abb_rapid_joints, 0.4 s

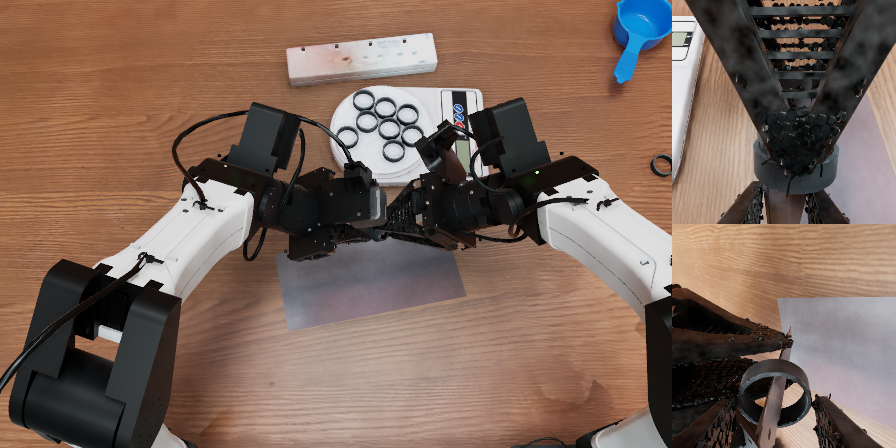R joints 20 96 55 -24 -50 32, 293 -11 111, 1 80 -60, -3 -60 -80, 31. L joints -20 101 58 -27 42 63, 299 21 95, 1 -72 -69, -100 1 -2, 17. Camera 21 46 901, 33 1 -94, -2 -100 -1
T_ROB_R: MoveAbsJ [19.8,96.4,55.5,-24.3,-49.7,31.5], vmax, fine, tool0;
T_ROB_R: g_MoveTo 30.7;
T_ROB_L: MoveAbsJ [-19.6,101.3,58.3,-27.3,42.3,63.3], vmax, fine, tool0;
T_ROB_L: g_MoveTo 17.1;

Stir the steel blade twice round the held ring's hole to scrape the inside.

T_ROB_R: MoveAbsJ [20.0,96.5,55.6,-24.1,-51.1,31.3], vmax, fine, tool0;
T_ROB_R: g_MoveTo 0.0;
T_ROB_L: MoveAbsJ [-16.5,100.6,54.9,-28.7,42.4,66.8], vmax, fine, tool0;
T_ROB_L: g_MoveTo 0.0;
